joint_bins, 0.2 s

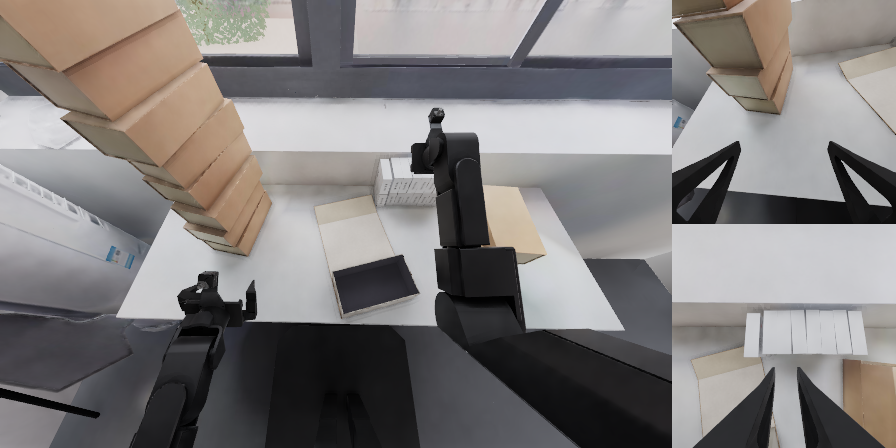R joints -23 2 3 -91 -2 -2 78, 645 -203 235, 59 -1 -81, 0 -100 1, 24. L joints -38 -8 6 119 1 1 -25, 342 274 148, 82 10 -56, 2 -99 -16, 99. Torso joints 12. Base. Camera 216 23 650, 50 0 -86, 0 -100 0

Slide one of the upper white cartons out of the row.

128 128 128 128 128 128 128 64 128 128 128 128 128 128 128 252 128 134 130 128
